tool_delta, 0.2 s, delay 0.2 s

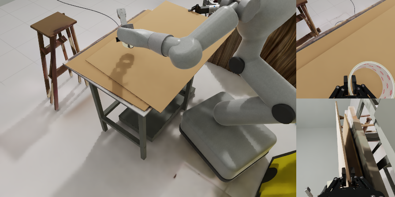R 303 857 1536, -98 17 12, 17 98 3, 10. L -151 792 1108, -23 64 73, 95 0 30, 8. Camera 913, 0 77 64, 100 0 0

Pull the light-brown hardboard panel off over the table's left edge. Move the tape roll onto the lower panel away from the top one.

R493483486511502498491 L523503485500503500492
